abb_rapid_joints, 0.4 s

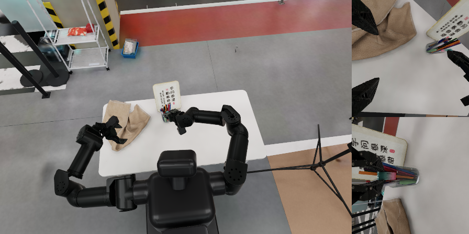R joints -87 -24 105 -88 66 -18 42, 591 21 144, 62 26 -74, -40 92 0, 21. L joints -18 71 -18 -109 25 37 -61, 445 312 169, 22 -53 -82, -93 -38 0, 95. Camera -156 10 1437, 48 -3 -88, -11 -99 -2
T_ROB_R: MoveAbsJ [-87.0,-24.4,104.6,-87.8,66.4,-17.7,41.8], vmax, fine, tool0;
T_ROB_R: g_MoveTo 20.5;
T_ROB_L: MoveAbsJ [-18.4,70.7,-18.0,-108.9,24.8,37.0,-60.6], vmax, fine, tool0;
T_ROB_L: g_MoveTo 94.6;

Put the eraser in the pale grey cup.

T_ROB_R: MoveAbsJ [-86.0,-24.2,105.2,-87.4,67.5,-16.6,41.4], vmax, fine, tool0;
T_ROB_R: g_MoveTo 15.5;
